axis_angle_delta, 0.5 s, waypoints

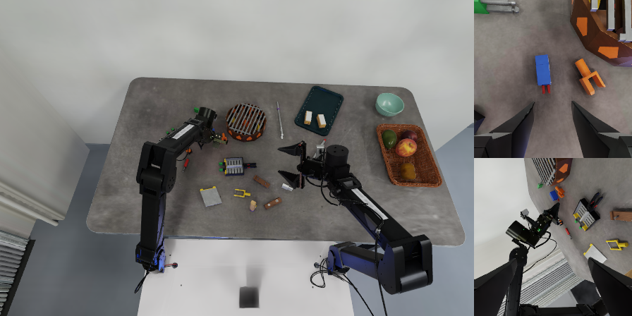R 307 -114 192, 46 81 -36, -49 -11 -86, 87. L 493 148 31, 42 -11 -90, -31 -95 -2, 41. Camera -126 47 979, 49 -1 -87, 1 -100 2

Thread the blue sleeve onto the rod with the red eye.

right gripper: 8.8
left position: 2.4 0.4 0.7; rotation: -0.26 -0.51 0.82 6.5; gripper: 4.2
